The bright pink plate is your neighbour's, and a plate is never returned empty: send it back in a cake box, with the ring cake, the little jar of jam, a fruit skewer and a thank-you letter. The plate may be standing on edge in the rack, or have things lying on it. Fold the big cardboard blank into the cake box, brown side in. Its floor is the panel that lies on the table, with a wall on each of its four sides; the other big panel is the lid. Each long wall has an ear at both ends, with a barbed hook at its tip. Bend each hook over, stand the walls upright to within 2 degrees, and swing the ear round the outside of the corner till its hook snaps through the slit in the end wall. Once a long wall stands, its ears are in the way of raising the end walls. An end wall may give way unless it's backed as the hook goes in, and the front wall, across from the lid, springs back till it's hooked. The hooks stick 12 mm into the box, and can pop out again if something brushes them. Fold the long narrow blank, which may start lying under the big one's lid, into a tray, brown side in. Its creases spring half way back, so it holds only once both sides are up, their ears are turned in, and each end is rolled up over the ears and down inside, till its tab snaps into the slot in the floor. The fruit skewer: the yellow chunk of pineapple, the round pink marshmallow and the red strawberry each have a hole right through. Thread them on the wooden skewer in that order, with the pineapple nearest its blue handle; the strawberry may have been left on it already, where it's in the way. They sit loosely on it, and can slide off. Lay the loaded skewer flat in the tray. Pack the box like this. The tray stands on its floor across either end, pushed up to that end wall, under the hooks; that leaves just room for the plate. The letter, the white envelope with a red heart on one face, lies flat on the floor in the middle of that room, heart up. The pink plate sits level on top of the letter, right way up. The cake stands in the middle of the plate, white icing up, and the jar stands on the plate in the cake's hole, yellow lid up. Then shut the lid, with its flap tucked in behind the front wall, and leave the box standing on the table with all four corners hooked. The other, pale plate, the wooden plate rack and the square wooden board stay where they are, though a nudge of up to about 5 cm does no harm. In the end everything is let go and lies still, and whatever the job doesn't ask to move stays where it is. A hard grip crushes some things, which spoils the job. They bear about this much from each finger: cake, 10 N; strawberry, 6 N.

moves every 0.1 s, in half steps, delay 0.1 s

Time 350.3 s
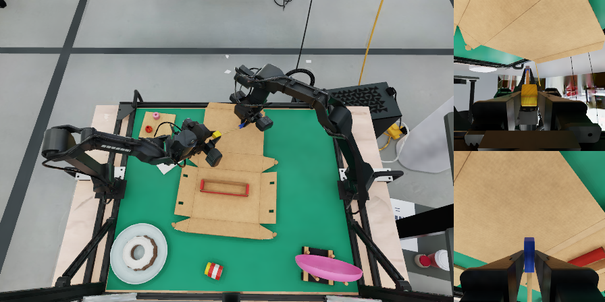C566 R513727378468591473563499422011 L489712361570543558436500577022

L507502506
R497498499500500500490 L507502506
R497498497 L505502506
R495498498499500503504 L500500500
R494498496 L500500500
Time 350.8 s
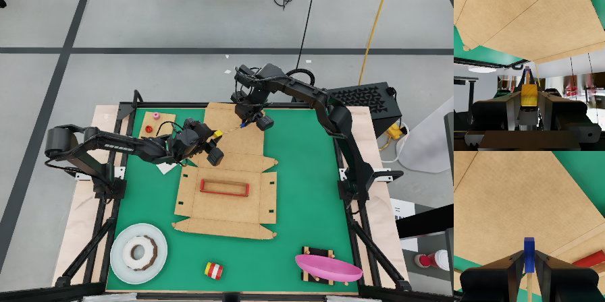C566 R514728379469592474562499422011 L490712362569543558436499577022

R495498494499498503490 L499500498
R496496495 L497498499
R494496496499500503504 L496500500
R494496496 L497498497
R497496497500500500490 L497498497
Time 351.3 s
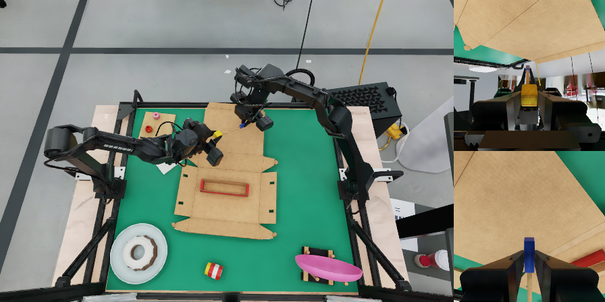C566 R514728379468591474562499422011 L490712362570543557437500577022

R497496497
R497496499501498502504
hold
R497498499499500503490 L495500498
L494500496
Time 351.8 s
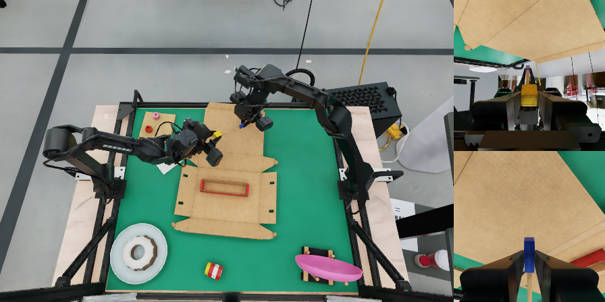C566 R513727378468591473563499422011 L489712361570542557437499578022

R500498500500500500504 L493498494
L493498494
R500500500500500500490 L494498496
L497502497
L494506496
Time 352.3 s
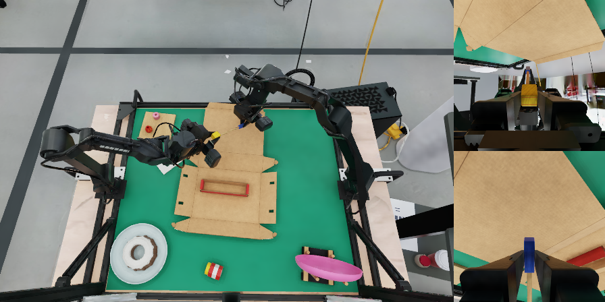C566 R512726378467590473563500422011 L488712360570543557437499578022

L494506496
L494506496
L497504497
L497502497
L501502502
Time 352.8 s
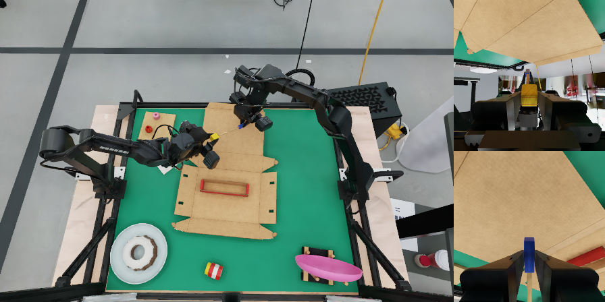C566 R512727378467591473563500422011 L487713359570543557437499578022

L503502503
L507502506
L507502506
L506502504
L506502504502502499500
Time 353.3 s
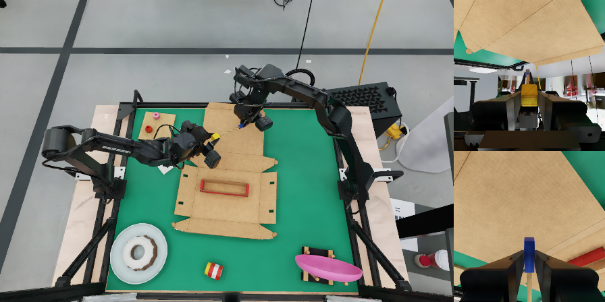C566 R513727378468591473563499422011 L488714361570543558437500577022

L506502504
L507502506
R498498496500500500504 L507500506
R497496497 L500500500
R496496495499498503490 L500500500
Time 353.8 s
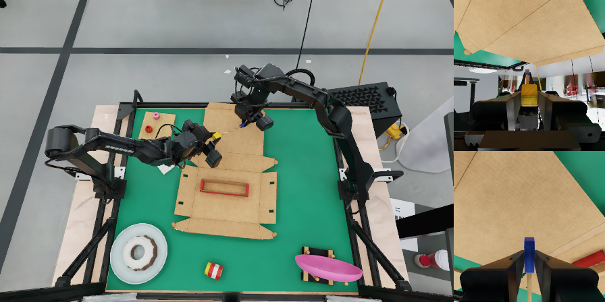C566 R514728379469592474562499422011 L489715361570542557437499578022

R494496496 L500500500
R497496497499500503504 L497500499
R497496497 L495500498
R497496497499500503490
R497494497
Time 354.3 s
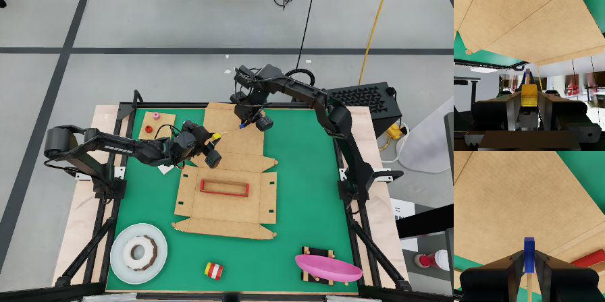C566 R513728379468591473562499422011 L489714361571542557438499578022

R497496499
L497500499
R500498500500500500504 L495498498
R500500500 L493496494
R498500501500500500490 L493496494
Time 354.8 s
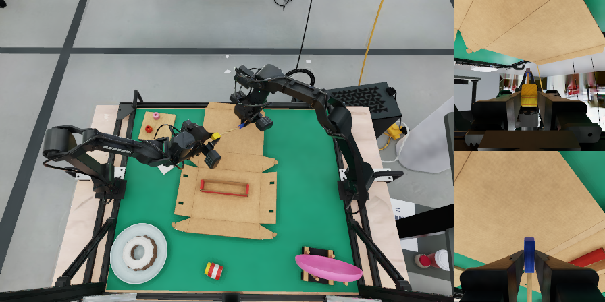C566 R513727378467591473563499422011 L488714360571542557438499578022

R501500502 L495498498
L496496502
R503504501 L497492503
R503504501 L498490501
L500490500
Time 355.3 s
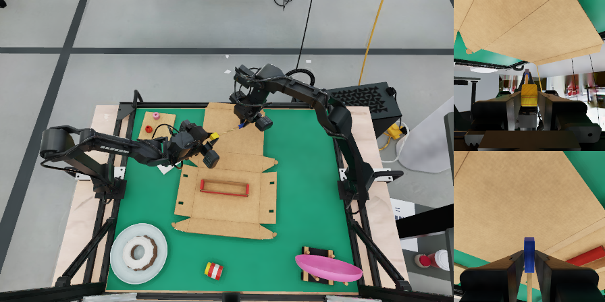C566 R513727378467590473563499422011 L487713361570542557437499578022

L498490501
L502494504
L504500505
L507502506
L507502506
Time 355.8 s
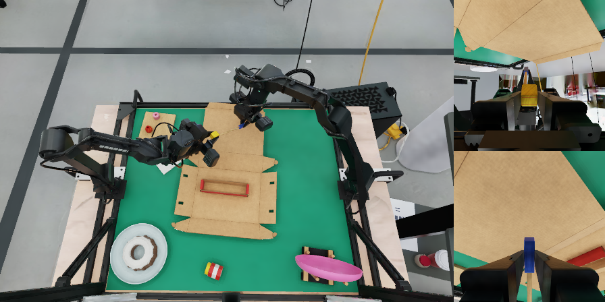C566 R513727378467590473563499422011 L488712361570542557437499578022

L506500504
L505500502
L506502504
R497500499500500500504 L507502506
L507502506
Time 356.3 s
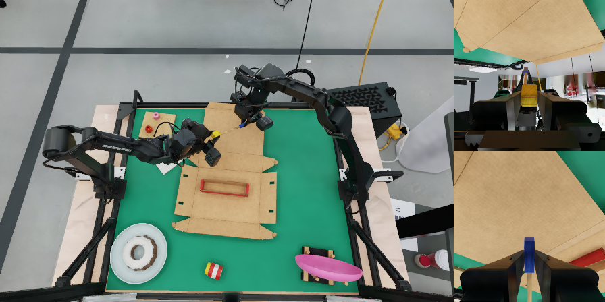C566 R514727379469591474562499422011 L489713363570542557437499578022

R494496496501498502490 L500500500
R494496496 L500500500
R496496495499498503504 L499500498
R497496497 L497500499
R497496497499500503490 L497498499
